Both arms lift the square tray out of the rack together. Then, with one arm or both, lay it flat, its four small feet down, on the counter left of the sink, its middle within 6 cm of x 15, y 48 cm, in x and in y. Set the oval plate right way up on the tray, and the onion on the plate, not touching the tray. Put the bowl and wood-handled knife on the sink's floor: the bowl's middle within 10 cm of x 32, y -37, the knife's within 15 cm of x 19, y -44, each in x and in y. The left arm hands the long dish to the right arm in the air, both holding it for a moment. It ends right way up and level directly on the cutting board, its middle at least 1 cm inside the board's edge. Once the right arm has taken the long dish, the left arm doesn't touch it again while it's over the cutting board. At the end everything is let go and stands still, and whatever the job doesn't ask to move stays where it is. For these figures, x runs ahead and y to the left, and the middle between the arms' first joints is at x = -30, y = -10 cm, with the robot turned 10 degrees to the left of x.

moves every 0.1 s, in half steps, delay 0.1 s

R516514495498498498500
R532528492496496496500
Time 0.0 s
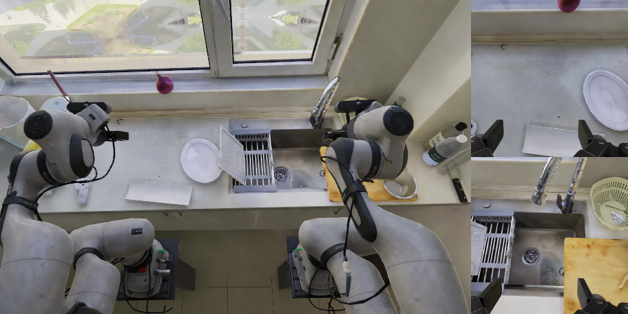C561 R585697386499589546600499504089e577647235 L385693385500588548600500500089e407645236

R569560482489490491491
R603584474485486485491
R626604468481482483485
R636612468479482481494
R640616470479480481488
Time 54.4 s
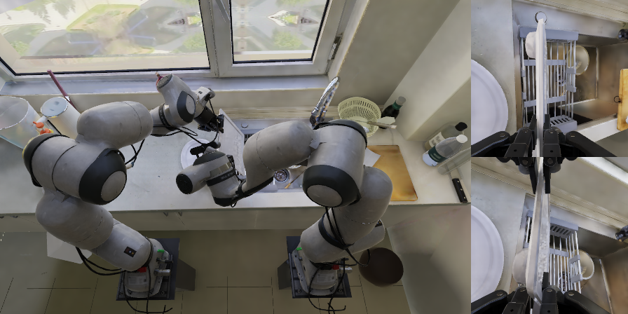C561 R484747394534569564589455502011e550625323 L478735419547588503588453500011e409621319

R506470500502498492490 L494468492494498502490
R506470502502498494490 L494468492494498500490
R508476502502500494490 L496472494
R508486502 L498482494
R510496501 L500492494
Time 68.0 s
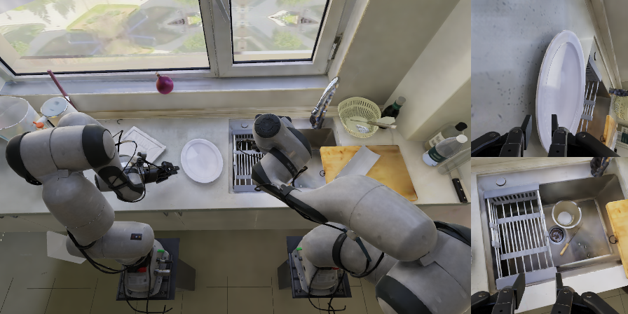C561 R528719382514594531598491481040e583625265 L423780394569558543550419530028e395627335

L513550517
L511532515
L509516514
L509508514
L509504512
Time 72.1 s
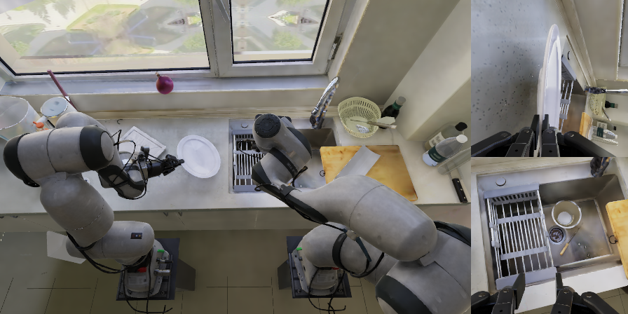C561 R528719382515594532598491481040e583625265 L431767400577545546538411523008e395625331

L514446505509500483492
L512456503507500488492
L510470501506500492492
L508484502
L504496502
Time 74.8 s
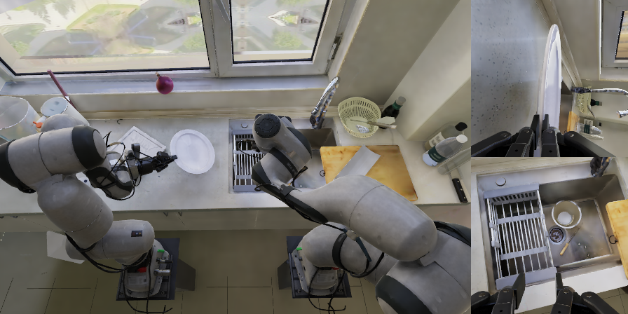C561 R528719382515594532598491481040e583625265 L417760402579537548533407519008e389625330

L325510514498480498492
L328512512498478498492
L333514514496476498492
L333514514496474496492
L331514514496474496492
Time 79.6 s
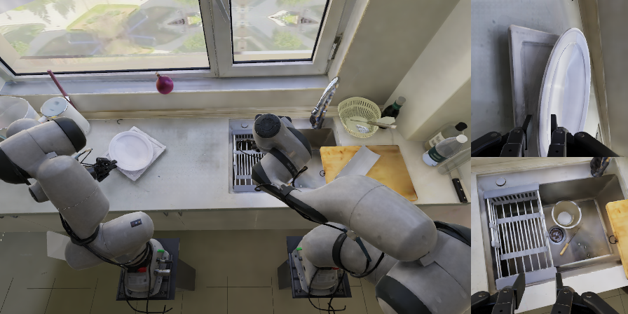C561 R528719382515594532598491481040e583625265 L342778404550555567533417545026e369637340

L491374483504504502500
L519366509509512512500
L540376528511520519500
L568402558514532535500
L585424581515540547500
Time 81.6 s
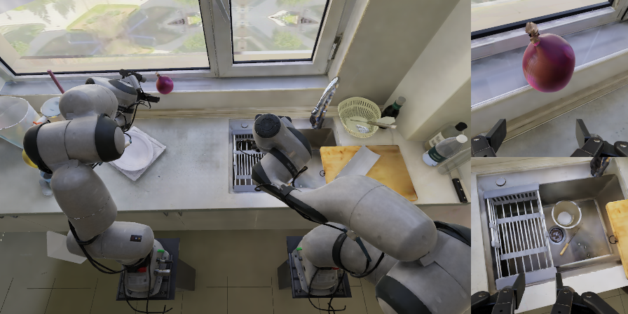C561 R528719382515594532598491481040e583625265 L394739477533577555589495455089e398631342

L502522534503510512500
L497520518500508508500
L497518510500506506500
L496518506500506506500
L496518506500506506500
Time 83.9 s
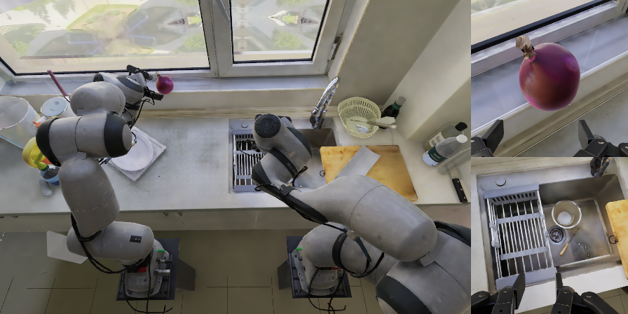C561 R528719382515594532598491481040e583625265 L396740483531577556587500450089e400636348

L539508542
L522512533
L510514525
L503512518
L501510514
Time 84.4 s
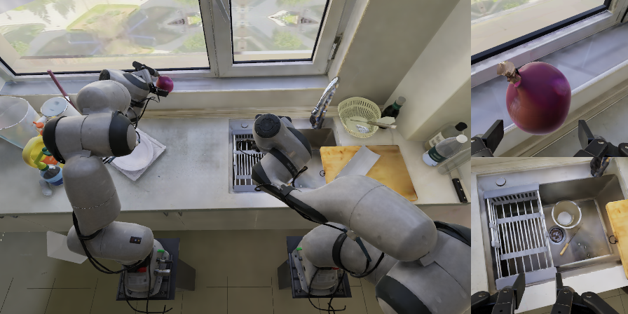C561 R528719382515594532598491481040e583625265 L401740487532577556587500450089e401637350

L501510512
L501510512
L503510510
L502508508
L502504504
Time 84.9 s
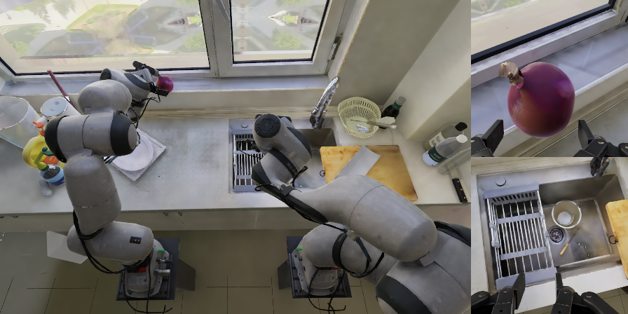C561 R528719382515594532598491481040e583625265 L401741489531577555587500451089e402638351

hold
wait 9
L506498506
L511498515
L516498525
L518500531
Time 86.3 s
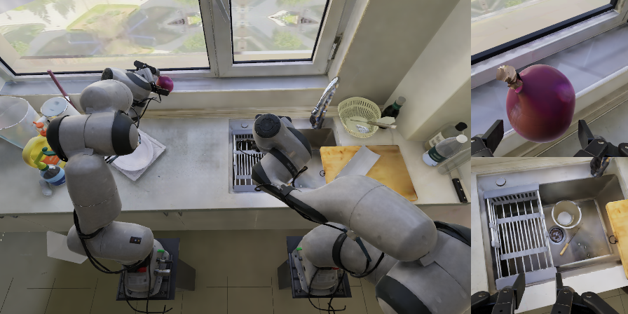C561 R528719382515594532598491481040e583625265 L402741490531577555587500451089e402639352

L518504537
L518508539
L516510537
L514512535
L508510526
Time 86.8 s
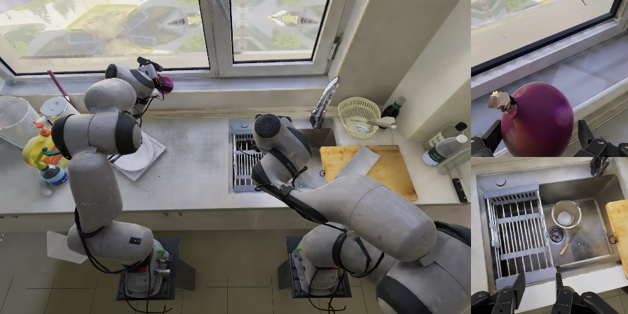C561 R528719382515594532598491481040e583625265 L405740494531577556588500452089e403641354

L505510520
L501508514
L501508510
L500508508498502500460
L500508506498502500460
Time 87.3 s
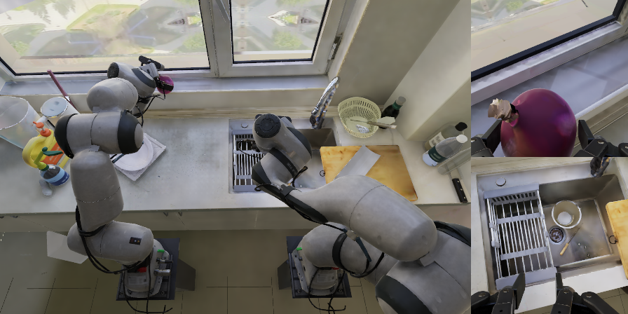C561 R528719382515594532598491481040e583625265 L406740496530577556588500452086e403643355

L500508506498502500460
L500508504498502498460
L500508502498500500460
L500506500498500500460
L500506500
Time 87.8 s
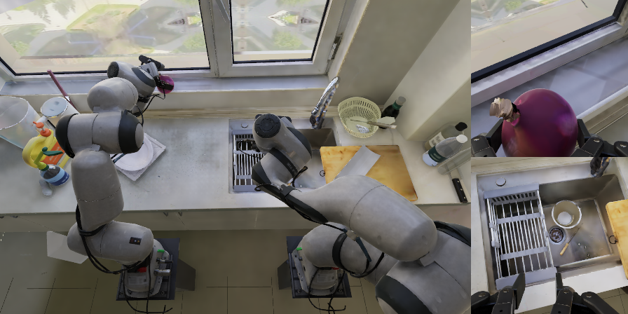C561 R528719382515594532598491481040e583625265 L406740497531577555587500451084e403643356

L500506500
L500506498
L500506498
L500488492
L499468486
L499452482
L499436478
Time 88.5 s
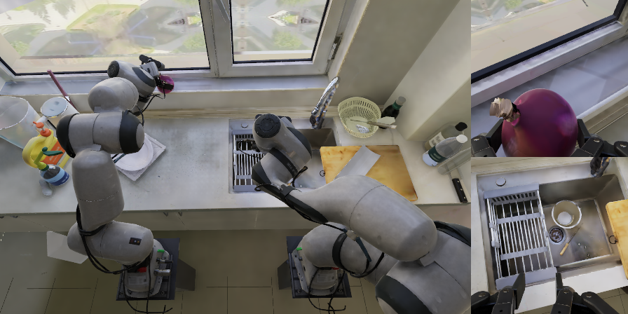C561 R528719382515594532598491481040e583625265 L406740497530578554587500451084e404643356

L501438480
L503440480
L505450480
L505458480
L505462480
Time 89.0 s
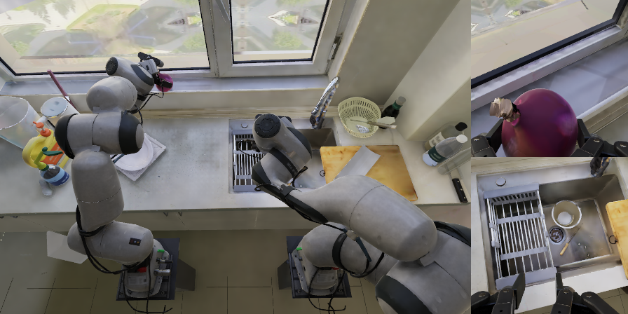C561 R528719382515594532598491481040e583625265 L405737497530579554587500451084e404642354

L505464480
L505464480
L503470484
L503478488
L502490494
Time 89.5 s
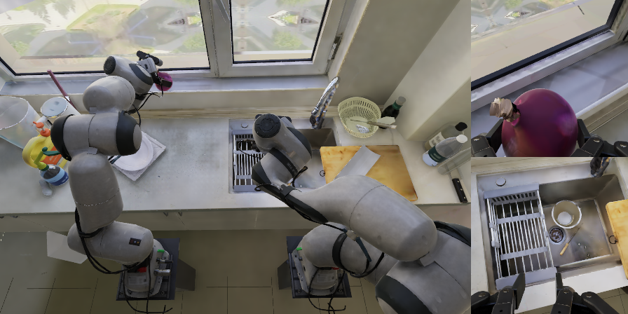C561 R528719382515594532598491481040e583625265 L406732494531578555587500451084e404640352

hold
L500506504
L500508506
L498504508
L499504510
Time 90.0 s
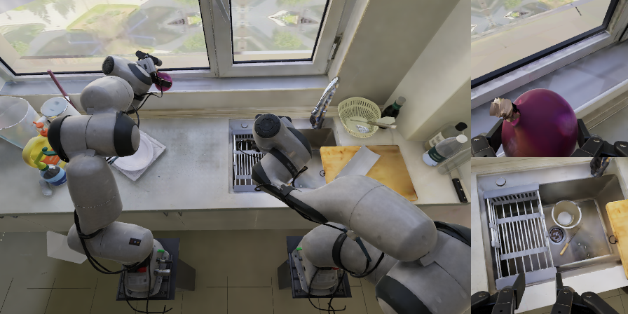C561 R528719382515594532598491481040e583625265 L406732493531578554587499451084e403638351

L499502510
L499502510
L499502510
L499502510
L499500510
L499500510
L498498508
L498498504
hold
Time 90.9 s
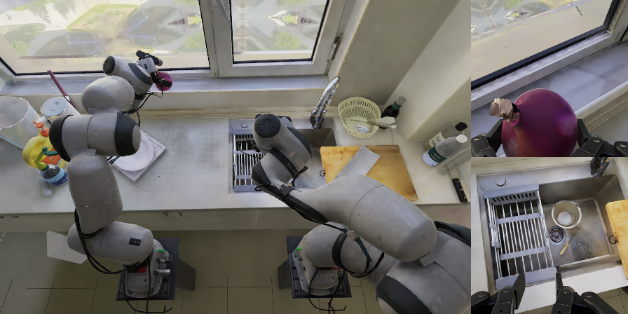C561 R528719382515594532598491481040e583625265 L406732494531578555587500451084e404639351

hold
hold
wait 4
L489500479
L476502459
L445504413
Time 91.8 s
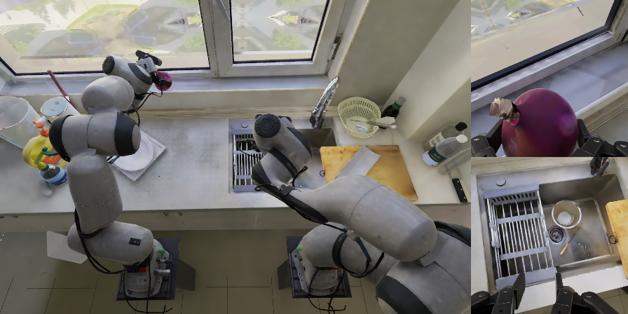C561 R528719382515594532598491481040e583625265 L404733494530578555588500452084e402638350

L424502370
L410500333
L407498311
L410510303
L418524302
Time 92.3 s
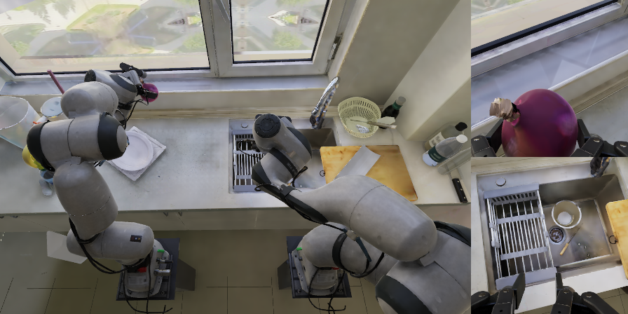C561 R528719382515594532598491481040e583625265 L385736473529579555588500453084e397631340

L427544308502506496490
L431560316502506496490
L434570326502506496490
L434576334504506496490
L443574355506504496490
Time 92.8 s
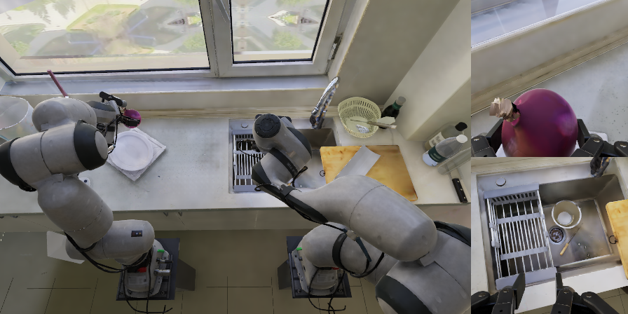C561 R528719382515594532598491481040e583625265 L366750442528580553588500453084e391625329

L453572375506504496490
L477578417506504496490
L495586452506504496490
L507588480506504496490
L510590493504504498490
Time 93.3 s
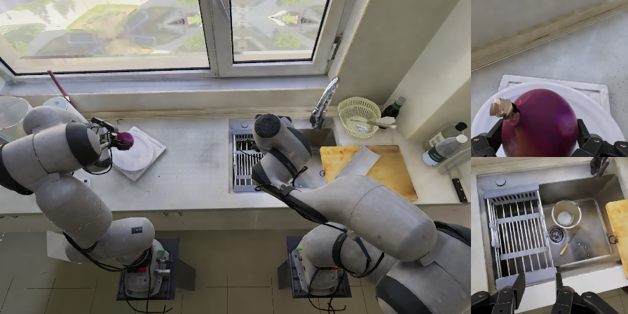C561 R528719382515594532598491481040e583625265 L359766426530579553588499452084e387626331

L506572504506504498490
L501552510506502498490
L501526512506502498490
L499508512508500498490
L498502506506500500490
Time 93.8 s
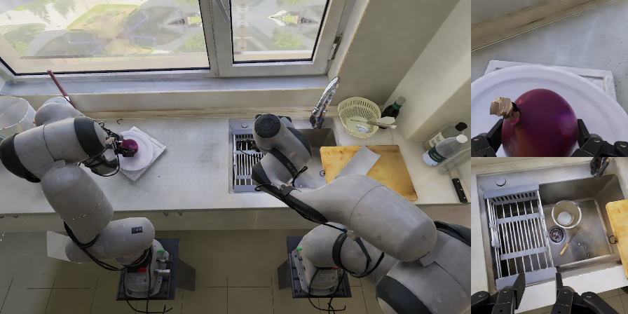C561 R528719382515594532598491481040e583625265 L360776426531579553587499451084e386631339

L500502504506500500490
L502502502
L502502502
L502502502
L502502500
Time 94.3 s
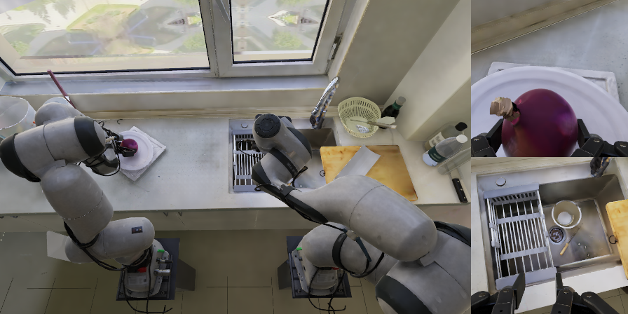C561 R528719382515594532598491481040e583625265 L360776426530578554588500452084e386631339

L502502500
L502504498
L502504498
L502504498
L502504498
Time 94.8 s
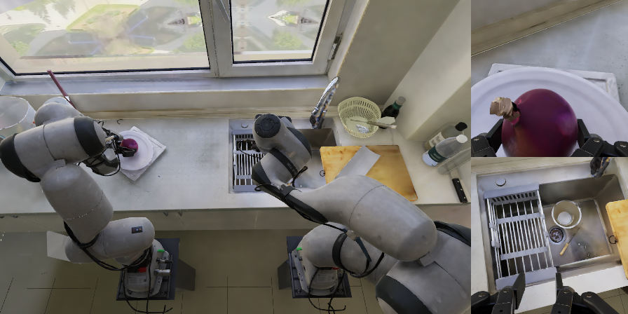C561 R528719382515594532598491481040e583625265 L360776426531578555587500451084e385631339

L502502498500500500514
L502502498500500500505
L502502498500500500505
hold
L496490492
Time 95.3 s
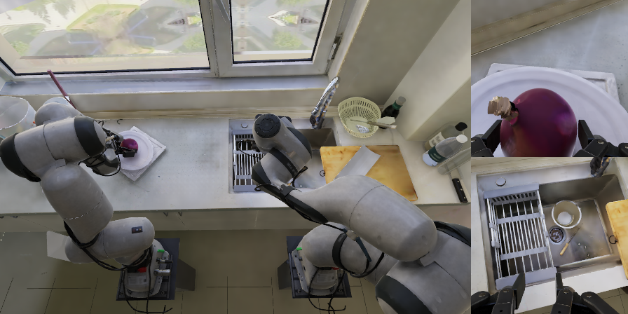C561 R528719382515594532598491481040e583625265 L360776426531578555587500451089e385631339

L493480486
L487466477
L482452469
L477432453
L476416439
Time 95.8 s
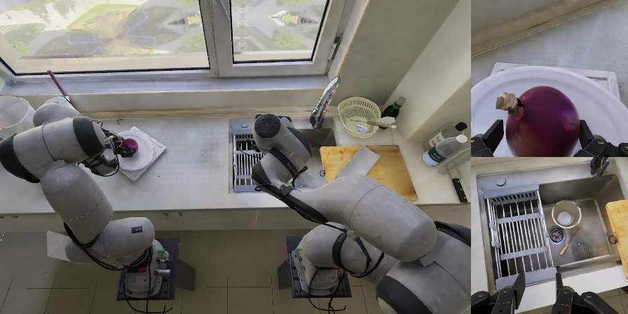C561 R528719382515594532598491481040e583625265 L357774425530578555587501451089e385629336

L480384435
L486358437
L495346444
L503344452
L510374457
